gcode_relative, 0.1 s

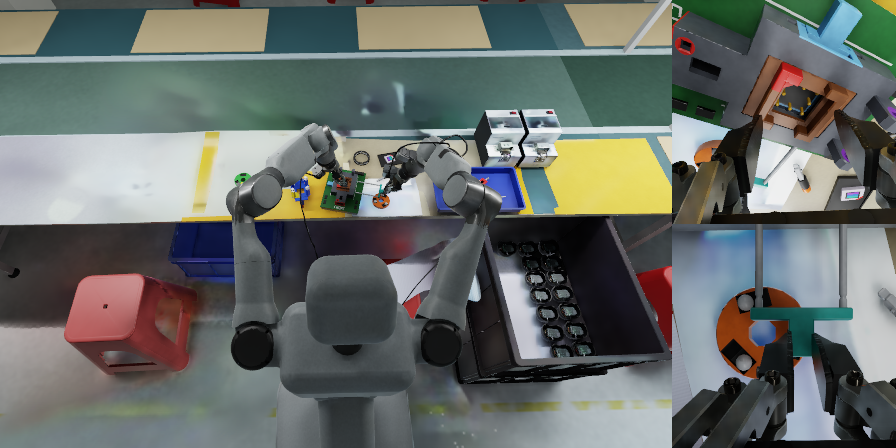R 638 -183 39, 9 38 -92, 97 -23 0, 16. L 668 -21 75, 12 -36 -92, 96 30 0, 47. Camera -160 26 1257, 47 -1 -88, -2 -100 0

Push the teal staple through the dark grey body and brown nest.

T1 G91 G1 X0.0 Y0.0 Z0.0 A0.0 B0.0 C0.0 S0.0
T2 G91 G1 X-0.4 Y0.4 Z-3.5 A0.0 B0.0 C0.0 S46.0
